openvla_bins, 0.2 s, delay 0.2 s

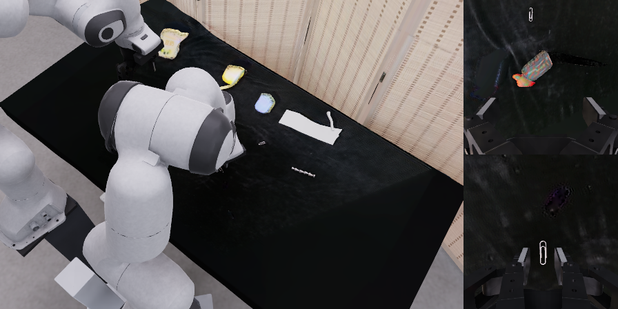R -36 34 1285, 0 54 84, -87 41 -27, 27. L -275 -236 1211, 0 54 84, -60 68 -43, 85. Camera 1130, 0 -54 -84

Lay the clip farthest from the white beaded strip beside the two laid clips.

128 129 130 128 128 128 80 128 128 128 128 128 128 255
